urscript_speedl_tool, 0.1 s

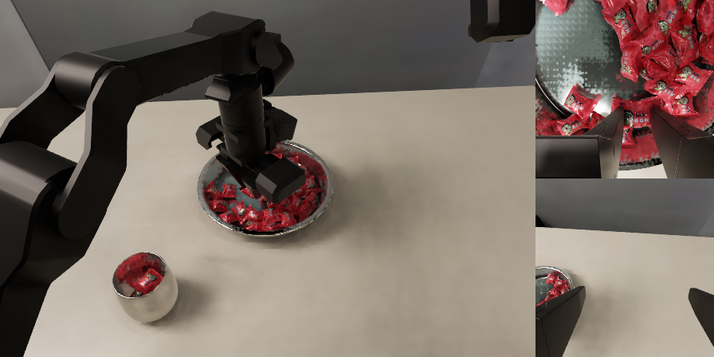R 262 155 381, -8 63 77, 99 1 10, 86. L -37 408 393, 3 100 2, 67 0 -74, 19. Camera 464, -2 70 71, 100 3 0

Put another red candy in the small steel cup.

speedl(in_tool([0.000, 0.000, 0.000, 0.00, 0.00, 0.00]), a=5) # right
rq_move(0) # right
speedl(in_tool([-0.103, -0.003, -0.065, 0.00, -0.04, 0.43]), a=5) # left
rq_move(213) # left
